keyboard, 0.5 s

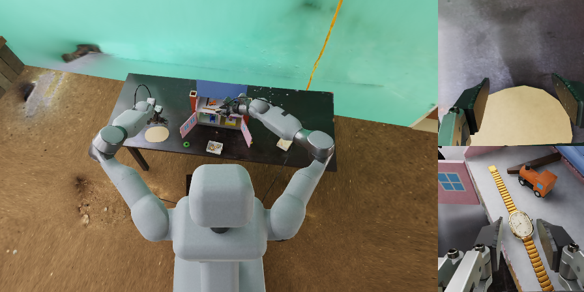R 3 1123 830, -64 64 42, 55 0 84, 37. L -348 1248 813, 7 94 32, 98 -1 -20, 61. Camera 1274, 0 88 47, 100 -1 0

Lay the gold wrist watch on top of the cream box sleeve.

R> w1 x16
